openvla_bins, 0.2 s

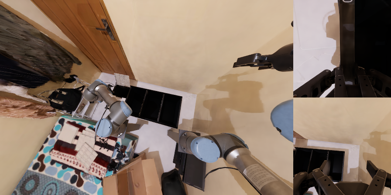R 420 -132 346, 16 -17 97, 98 15 -14, 88. L -599 -92 1474, 13 17 98, 96 22 -17, 24. Camera 1598, -10 -33 -94

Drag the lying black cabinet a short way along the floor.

128 128 128 128 128 128 255 129 133 133 126 128 128 0
